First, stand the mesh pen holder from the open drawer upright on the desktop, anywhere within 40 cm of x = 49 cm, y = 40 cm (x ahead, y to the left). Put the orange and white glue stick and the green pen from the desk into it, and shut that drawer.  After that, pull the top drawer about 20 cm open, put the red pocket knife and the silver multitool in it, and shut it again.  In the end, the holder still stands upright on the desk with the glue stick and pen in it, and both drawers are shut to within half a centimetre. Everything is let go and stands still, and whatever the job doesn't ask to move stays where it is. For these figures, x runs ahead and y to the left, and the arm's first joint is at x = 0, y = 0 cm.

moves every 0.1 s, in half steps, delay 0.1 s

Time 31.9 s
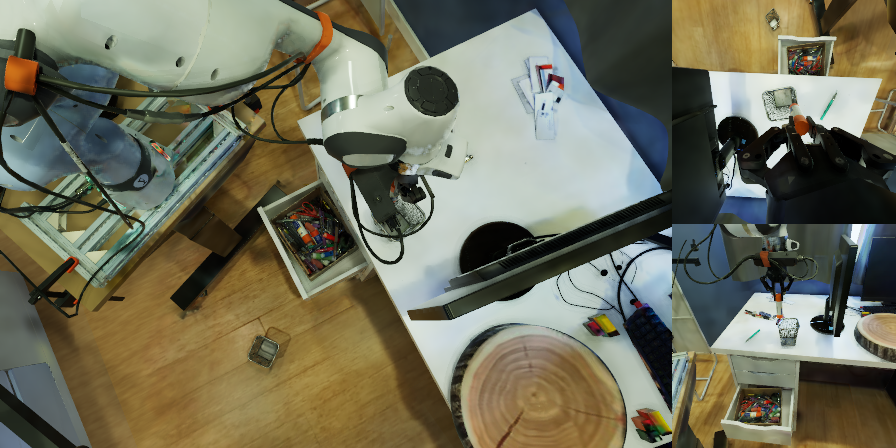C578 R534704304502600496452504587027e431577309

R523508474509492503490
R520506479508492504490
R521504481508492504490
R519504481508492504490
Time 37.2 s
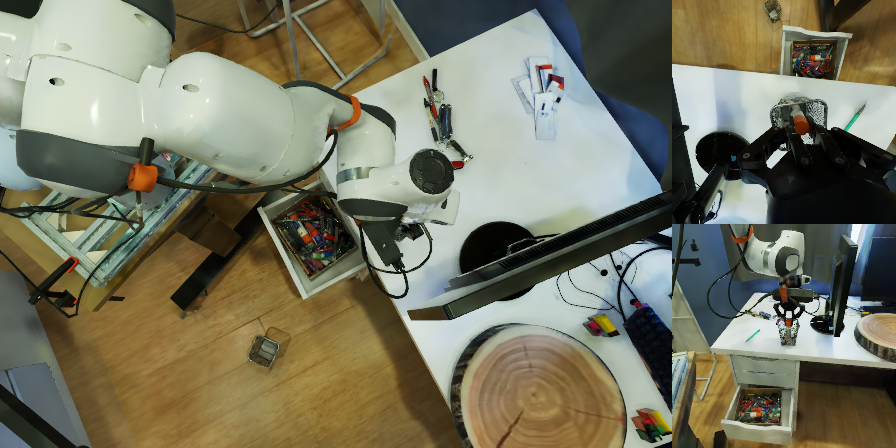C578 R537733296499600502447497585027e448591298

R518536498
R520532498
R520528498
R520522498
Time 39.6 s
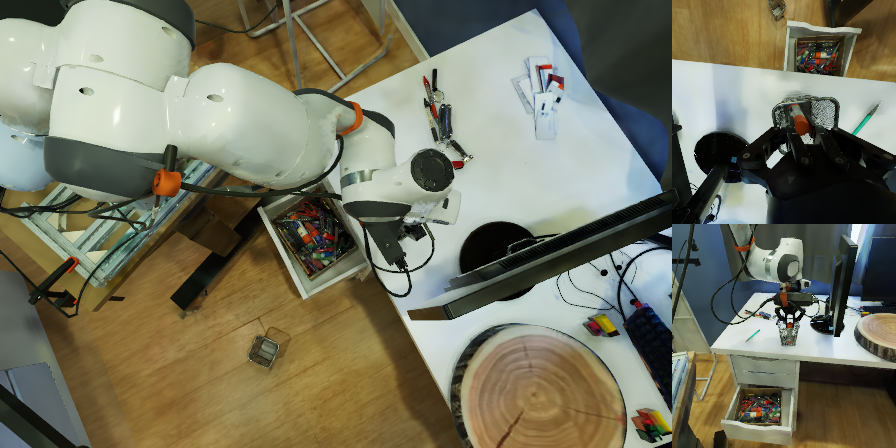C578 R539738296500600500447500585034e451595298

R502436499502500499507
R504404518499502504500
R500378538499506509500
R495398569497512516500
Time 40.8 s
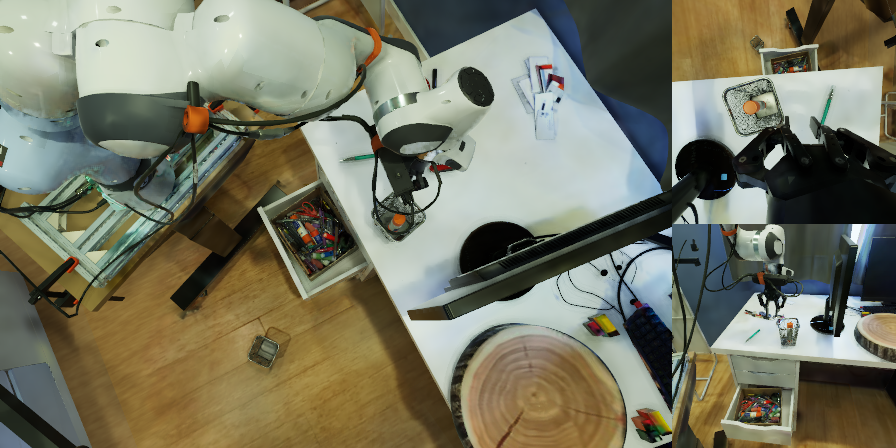C578 R536730322475596491465499594041e457597311

R510538589495522529500
R511536585496522527500
R513532578497520524500
R512524568499518521500
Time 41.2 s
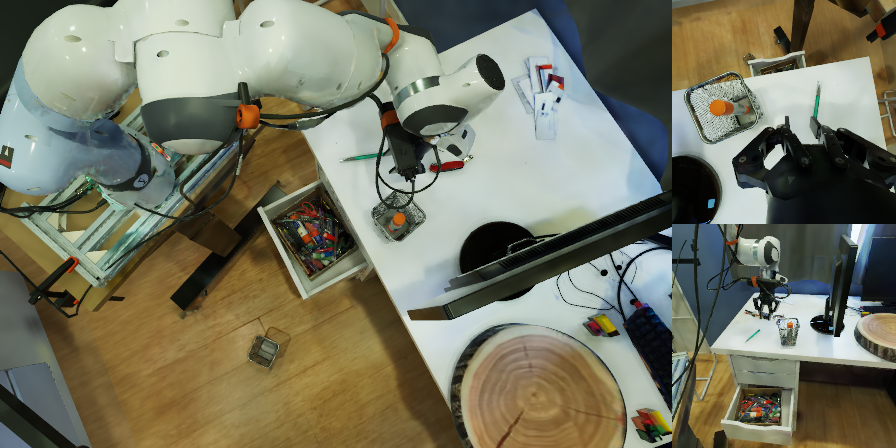C578 R536738333463592489474501597041e464607316

R511510553501514516500
R511502547502512514500
R508496544504512511500
R507492542504510511500
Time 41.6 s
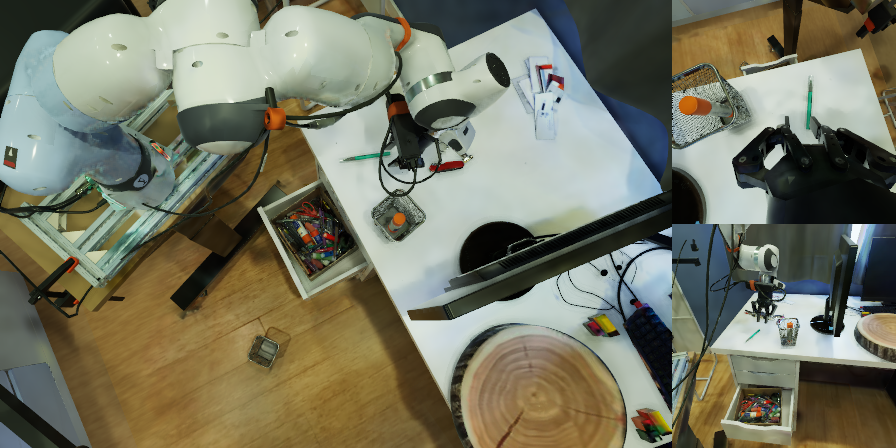C578 R536743337457590489479502598041e469615319

R505492542503510510500
R503490541503508510500
R503490541503508510500
R500490540503508510500
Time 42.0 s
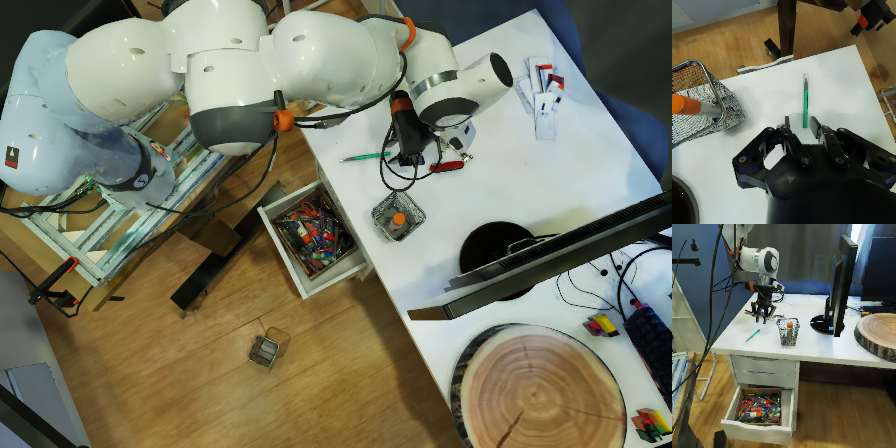C578 R537745340454588489481502598041e471619320

R502488537503508510500
R502484533505506509500
R503480528504506507500
R502478525506504506500
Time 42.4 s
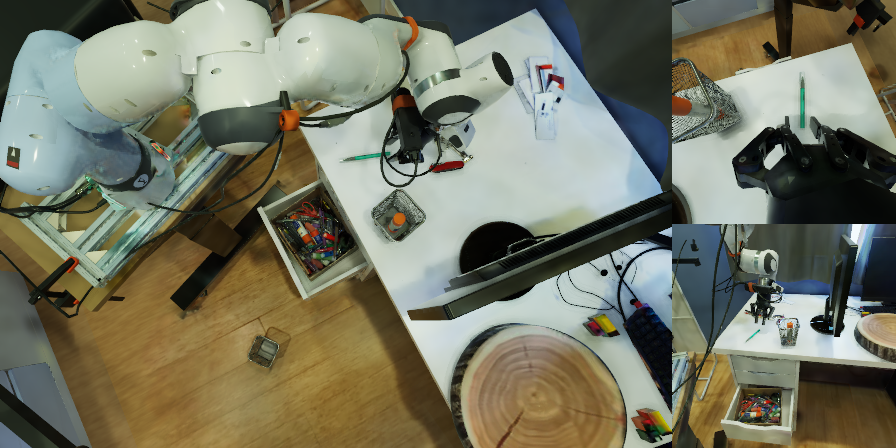C578 R537747341452587489483503598041e472622321

R502476525506504504500
R499474523506504504500
R500474525506504504500
R500478519506502504500
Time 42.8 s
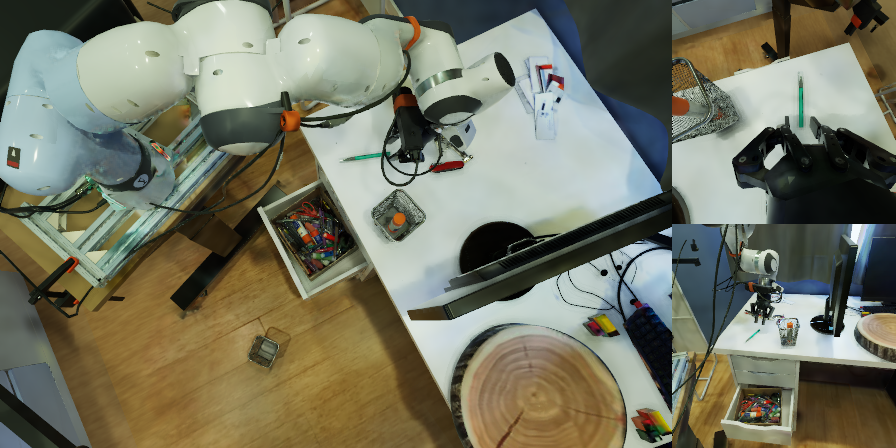C578 R537746343451587491484501599041e472623322

R500484513
R499492504
hold
R497500497
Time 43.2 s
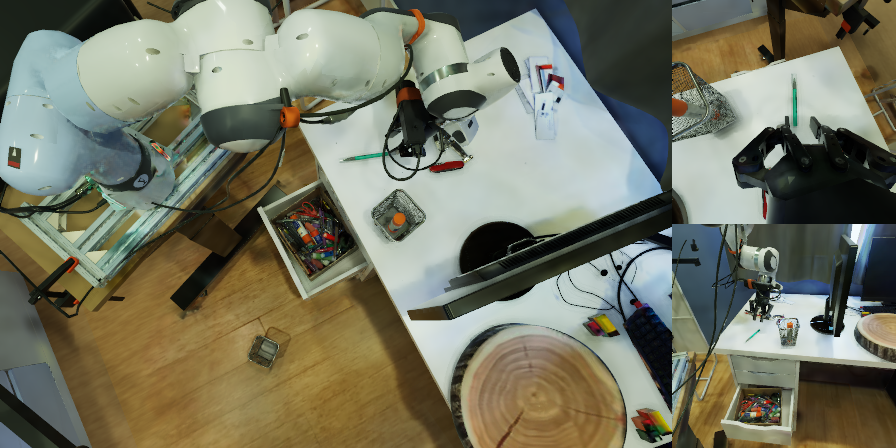C578 R537743345450586492486500599041e472623322

R499500496
hold
hold
hold
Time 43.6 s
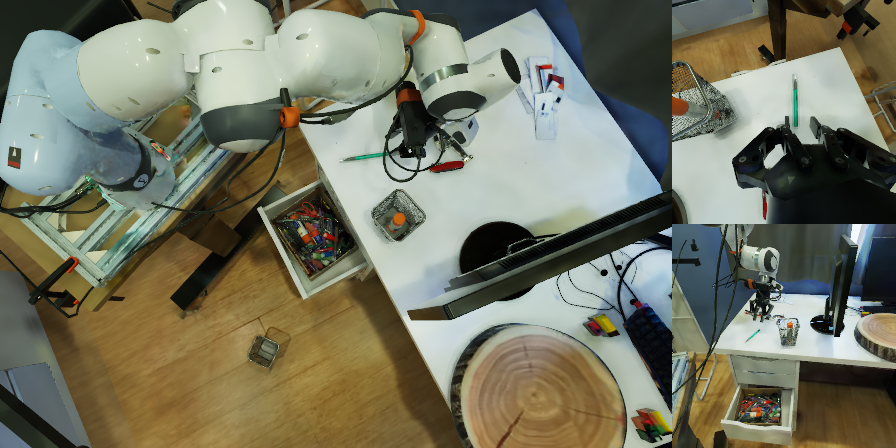C578 R537744344450586492485500599041e472623322

hold
R491520499
R483540499
R485540499
R485550499
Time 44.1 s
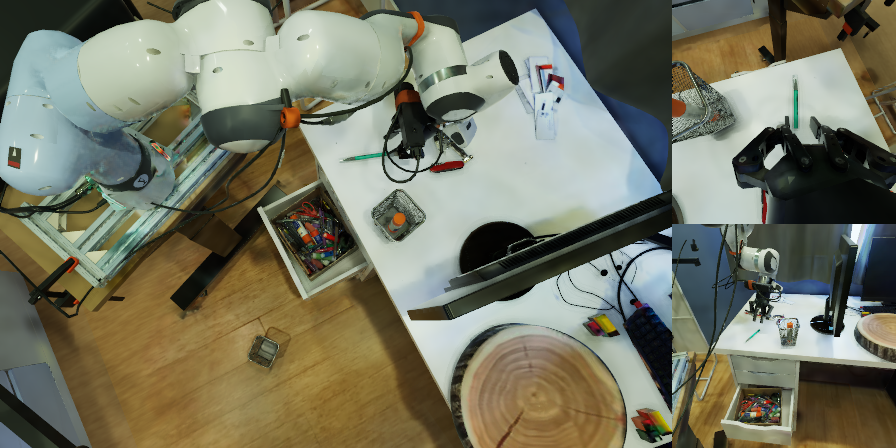C578 R535746344449586492484500599041e472623322

R489550499
R491548499
R493544498
R496536499
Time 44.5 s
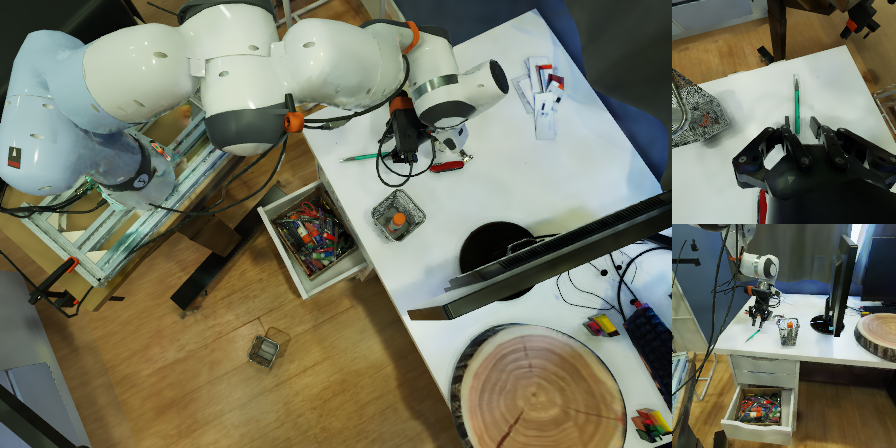C578 R533752344448585493485499599041e473625322

R497532499
R500528500
R500528500
R500528500
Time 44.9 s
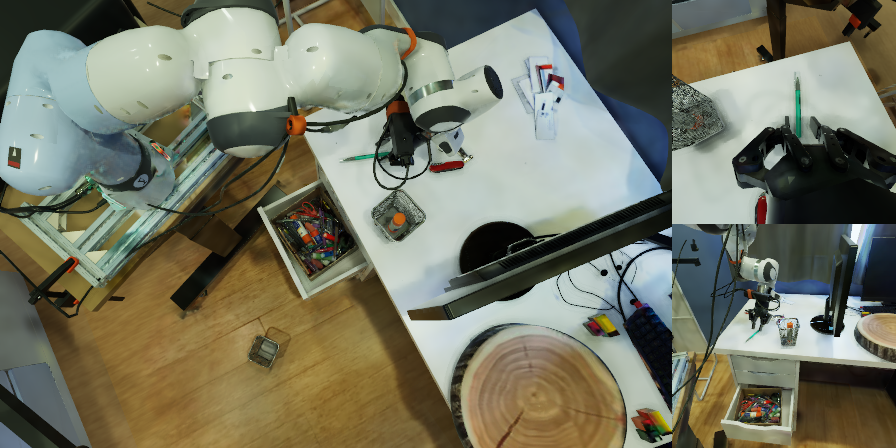C578 R532755344448585493485499599041e473627322

R499530498
R501526497
R502520499498498494500
R504514499498498494500
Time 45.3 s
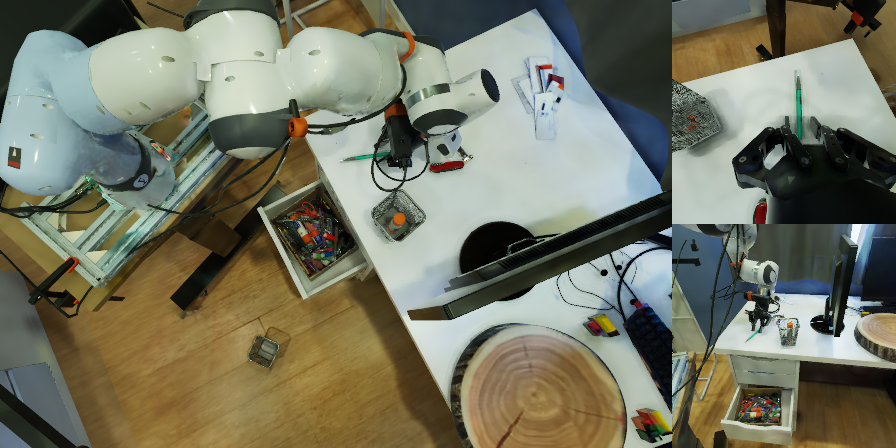C578 R531757344448585493485499599041e473628322

R504510501498498494500
R504510499498498494500
R504510499498498494500
R504508499
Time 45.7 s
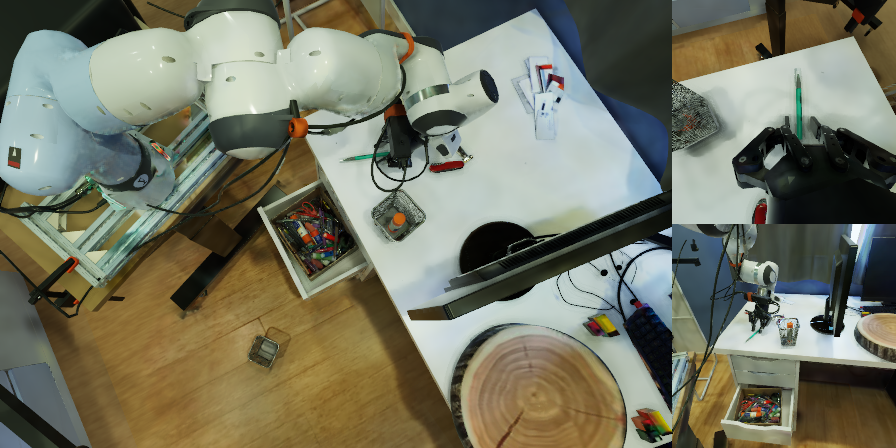C578 R532758344449586494485498599041e473628322

R501504497
R501504496
R501504497
R501504497
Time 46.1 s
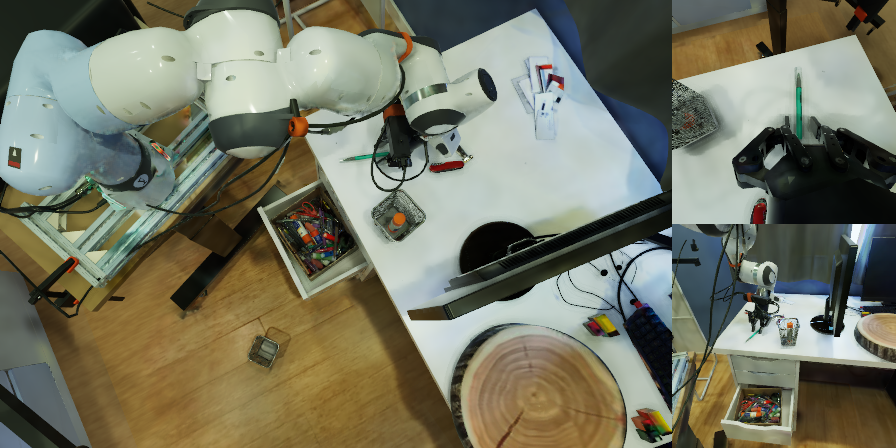C578 R532758344450586493484499599041e473628322

R501504497
R501504497
R501504497
R503504497497502499460
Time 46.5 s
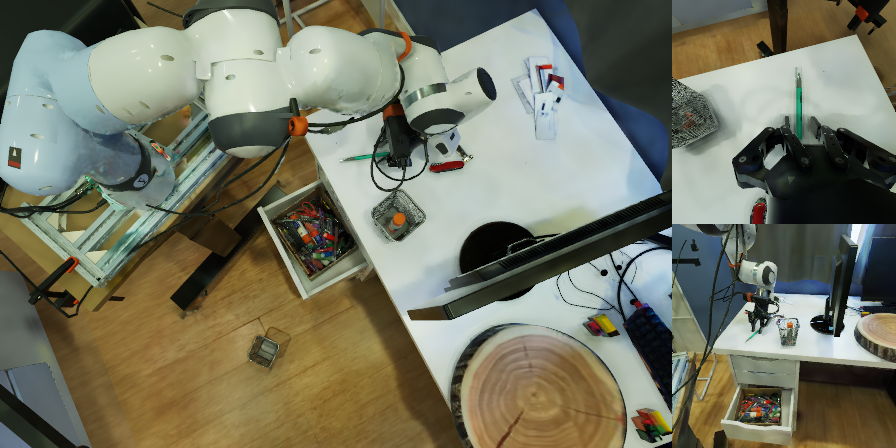C578 R532758344450586492483499599041e473627322

R503504497497502499460
R502504499498502501463
R497504503500502500473
R496506501500504500482
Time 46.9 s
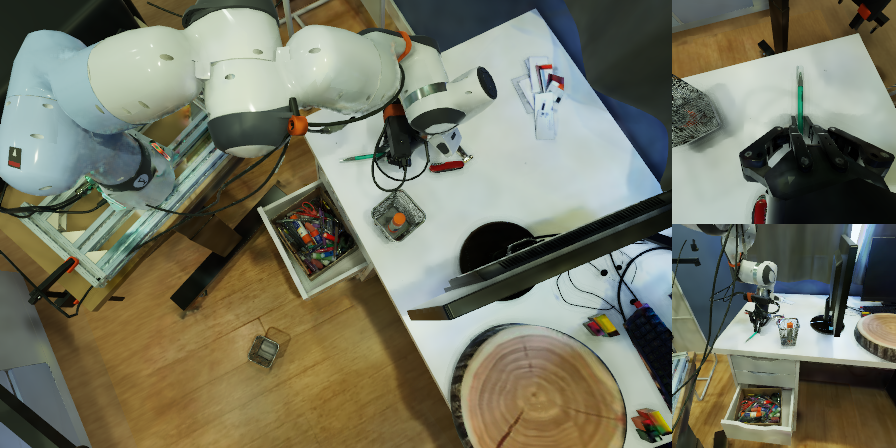C578 R532758344451587492483500598010e473627322

R496506499499504503491
R496506499499504503492
R496506499499502503492
R496506499499502503492
R496506499
R496506499
R496506499
R496506499
R496506499
R496506499
R496506499
R496506499
R496506499
R496506499
R496506499
R496506499
R497470497500502500492
R496434495
R495392478509498489492
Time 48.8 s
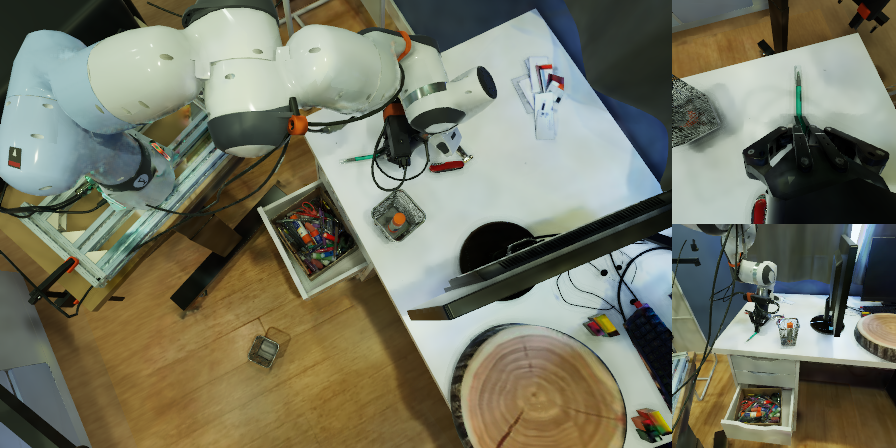C578 R533757344451587492483500599009e473625322

R492354463517496480492
R484334444526492470492
R473368450522494478492
R462372447525492475492
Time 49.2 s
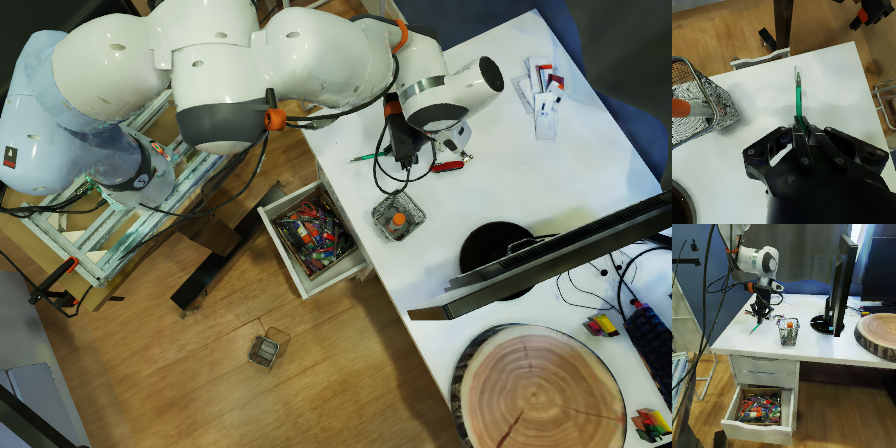C578 R536740338464593497480496598009e465609316

R459378450529490472492
R460368450533488466492
R462356441534486462492
R464348434535486459492
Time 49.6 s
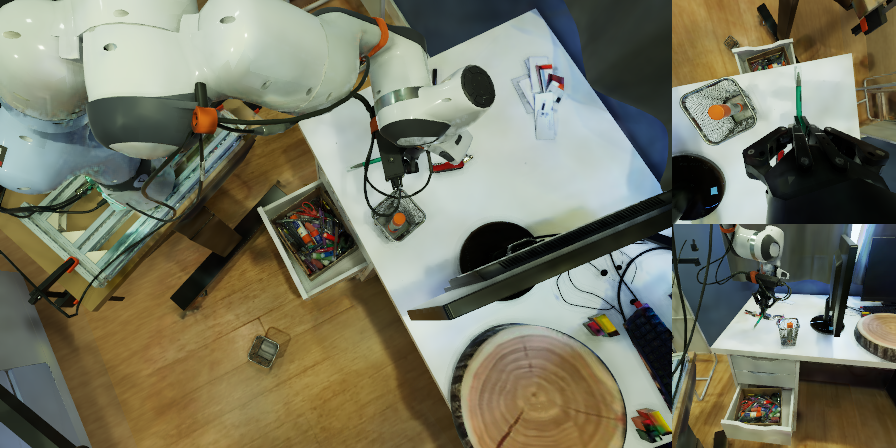C578 R535724330480597509474486595009e451592309

R466354435533486458492
R469362438530486457492
R478384446527484453492
R487402454524484452492
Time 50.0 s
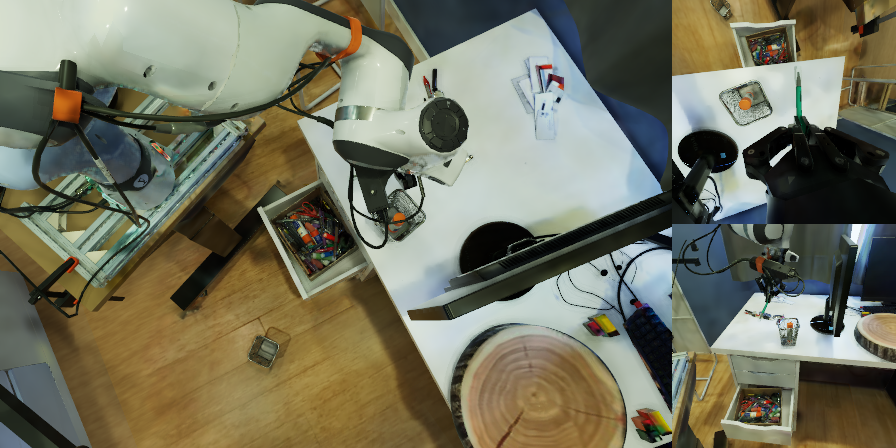C578 R533705319501597525465477591009e433579307

R498428461519482450492
R507446468517482448492
R517468475514482447492
R525482479514484447492
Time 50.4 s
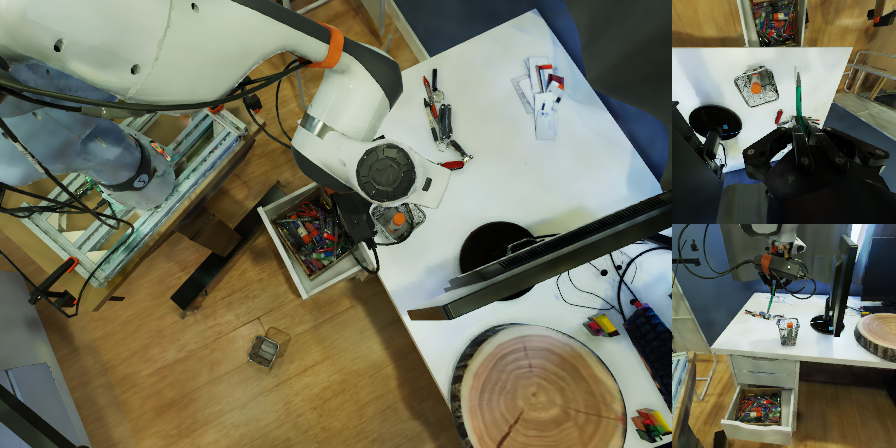C578 R533698312522591535453479586009e424574309

R532492481512484446492
R537496484510484446492
R533494491508488460492
R536494495507488464492
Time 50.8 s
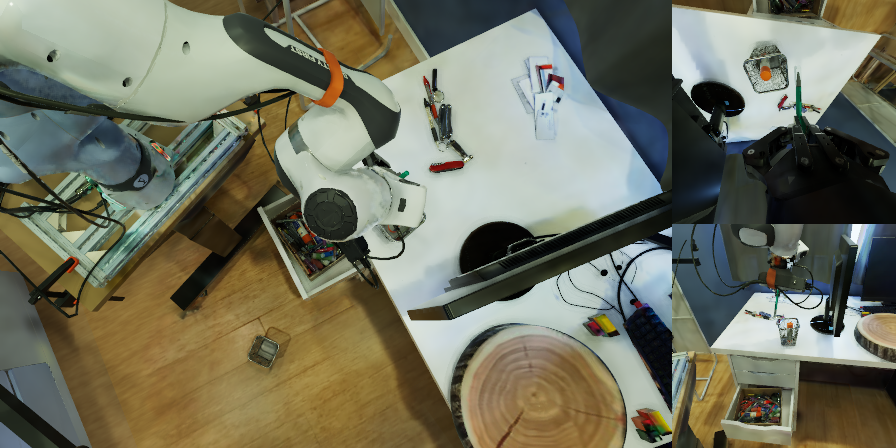C578 R535699309539583540445486582009e423573309

R539490498508488466492
R542488499508490466492
R544486498508490468492
R546486498508492468492
